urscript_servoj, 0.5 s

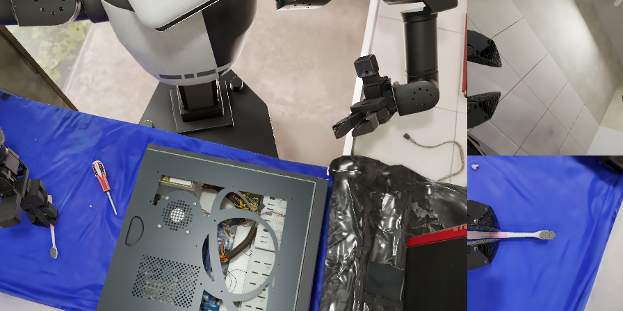R joints -55 -95 100 -109 -91 15 -10, 313 -479 34, 42 4 -91, 5 -100 -2, 10. L joints 20 71 -11 -82 -49 -80 74, 299 310 346, 49 -71 50, -26 -67 -69, 36. Camera 579 4 1202, -31 5 -95, 18 98 0
servoj([-0.9681, -1.6548, 1.7452, -1.8992, -1.5813, 0.2668, -0.1779]) # right
rq_move(226) # right
servoj([0.3459, 1.2391, -0.1913, -1.4236, -0.8473, -1.3995, 1.2929]) # left
rq_move(157) # left

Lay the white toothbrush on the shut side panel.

servoj([-1.2579, -1.7478, 1.5386, -2.0567, -1.5960, 0.7319, -0.0428]) # right
rq_move(255) # right
rq_move(155) # left
